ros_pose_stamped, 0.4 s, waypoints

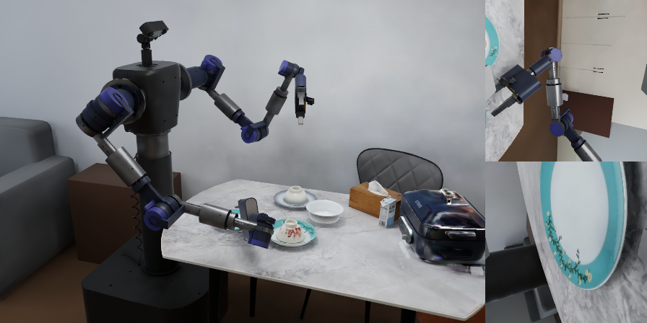R 407 -138 62, -58 69 -43, 27 -33 -90, 90. L 576 136 449, 25 -89 -38, 7 -37 93, 90. Camera 983 -1675 907, -32 88 -34, 94 34 0
right_pose: {position: {x: 0.4073, y: -0.1379, z: 0.0617}, orientation: {x: -0.796, y: -0.287, z: 0.183, w: 0.500}}
right_gripper: {position: 0.0900}
left_pose: {position: {x: 0.5759, y: 0.1364, z: 0.4493}, orientation: {x: 0.824, y: 0.099, z: 0.083, w: 0.552}}
left_gripper: {position: 0.0900}

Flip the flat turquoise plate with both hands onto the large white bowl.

right_pose: {position: {x: 0.4067, y: -0.1372, z: 0.0573}, orientation: {x: -0.797, y: -0.289, z: 0.181, w: 0.498}}
left_pose: {position: {x: 0.5745, y: 0.1340, z: 0.4466}, orientation: {x: 0.825, y: 0.098, z: 0.080, w: 0.551}}
